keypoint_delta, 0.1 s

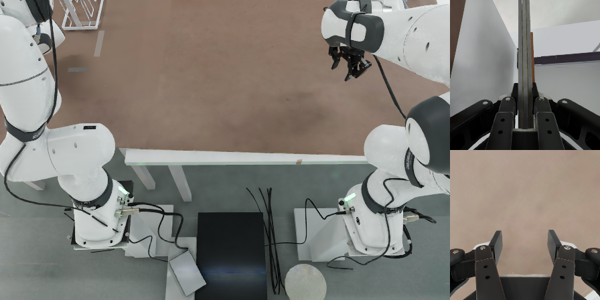R 347 826 665, 0 100 0, 58 0 -82, 55. L -850 866 651, -81 16 -57, -19 -98 1, 18. Camera 926, -2 90 43, 100 2 0

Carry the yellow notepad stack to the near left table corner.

R500500500497500504503500496 L500503499506529500501493500
